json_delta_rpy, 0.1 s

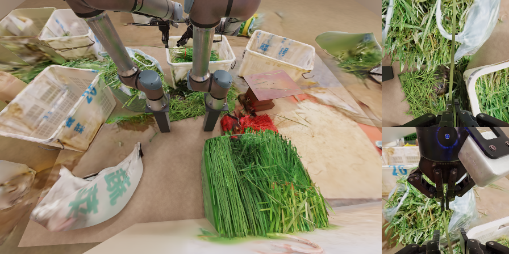R 407 50 591, 13 73 -67, 98 -18 0, 31. L 418 142 567, 0 -1 -100, 99 -16 0, 4. Camera -593 19 1147, 47 -4 -88, -4 -100 3

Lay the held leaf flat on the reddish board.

{"left": {"rotation": {"roll": 0.0, "pitch": 0.0, "yaw": 0.2}, "grip": 0.00}}
